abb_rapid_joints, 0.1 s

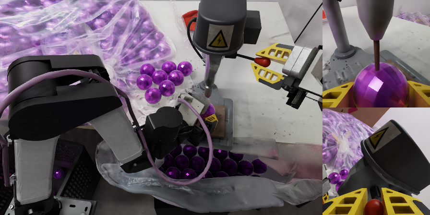R joints 16 46 29 17 -44 -48, 241 -122 287, 50 87 -2, 59 -33 73, 15. L joints -58 118 34 71 -19 -4, 288 -45 60, 77 -61 -22, -62 -78 0, 51. Camera -77 1 550, 60 12 -79, 12 -99 -5
T_ROB_R: MoveAbsJ [15.8,46.3,28.7,16.5,-44.1,-48.1], vmax, fine, tool0;
T_ROB_R: g_MoveTo 14.7;
T_ROB_L: MoveAbsJ [-57.6,117.9,34.1,70.6,-18.9,-4.4], vmax, fine, tool0;
T_ROB_L: g_MoveTo 50.6;

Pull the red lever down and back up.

T_ROB_R: MoveAbsJ [13.7,51.3,41.4,1.0,-46.0,-41.5], vmax, fine, tool0;
T_ROB_R: g_MoveTo 11.3;
T_ROB_L: g_MoveTo 45.9;
